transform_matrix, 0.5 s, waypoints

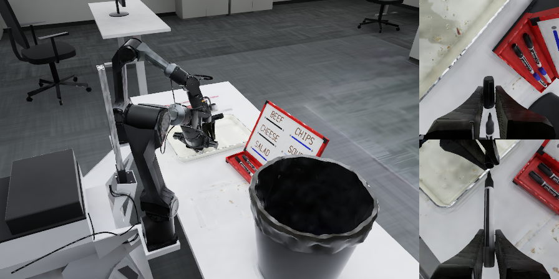R 214 -51 133, 33 35 -88, 72 -69 -1, 12. L 297 41 108, 17 -47 -86, 70 -56 45, 14. Camera -132 -993 840, 32 77 -55, 92 -38 -1
right matrix: 0.605 0.725 0.329 0.214 0.632 -0.689 0.355 -0.051 0.484 -0.007 -0.875 0.133; gripper: 0.012
left matrix: 0.691 0.702 0.172 0.297 0.683 -0.556 -0.474 0.041 -0.237 0.445 -0.864 0.108; gripper: 0.014

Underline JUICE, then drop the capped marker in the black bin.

right gripper: 0.000
left matrix: 0.690 0.702 0.178 0.287 0.684 -0.551 -0.478 0.036 -0.237 0.451 -0.860 0.112; gripper: 0.000
